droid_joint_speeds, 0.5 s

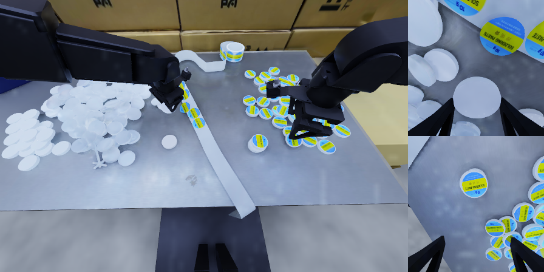R joints -104 55 114 -130 -88 -1 75, 401 -203 151, 0 1 -100, 95 -30 0, 77. L joints 90 -30 -113 99 87 28 -75, 558 158 60, 4 19 -98, -67 -73 -16, 52. Torso joints 120. Base. Camera 218 29 428, 49 -1 -87, -3 -100 -1

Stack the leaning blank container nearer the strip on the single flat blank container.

[0.00, 0.00, 0.00, 0.00, 0.00, 0.00, 0.00, 0.22, -0.04, -0.15, 0.06, 0.48, 0.20, 0.65, 0.18, 0.68, 0.000, 0.000, 0.000, 0.000]
